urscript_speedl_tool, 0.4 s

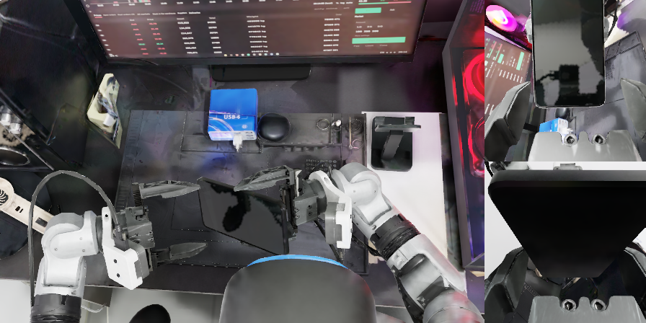R -69 641 190, -91 -27 -31, -3 -70 71, 78. L -139 651 191, 95 22 21, 1 68 -74, 84. Camera 856, -11 92 38, 99 11 0

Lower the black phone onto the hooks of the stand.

speedl(in_tool([0.000, 0.000, -0.001, 0.00, 0.00, 0.00]), a=5) # right
rq_move(103) # right
speedl(in_tool([0.000, 0.000, -0.001, 0.01, 0.01, 0.00]), a=5) # left
rq_move(0) # left
